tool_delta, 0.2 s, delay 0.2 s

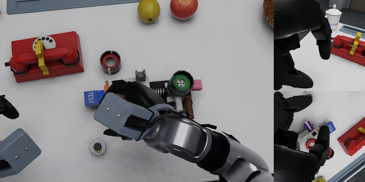R -59 652 179, -71 67 -22, -17 14 97, 48, tips 2 53 130, 0 111 124, -41 42 60. L -241 651 155, 32 94 12, 8 10 -99, 44, tips 3 -57 120, -1 -115 127, -40 -49 61. Camera 776, 0 94 34, 100 0 0

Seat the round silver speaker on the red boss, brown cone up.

R497476534498469485506t500501500i500500500m500500500 L500500500500500500506t500499500i500501500m500500500
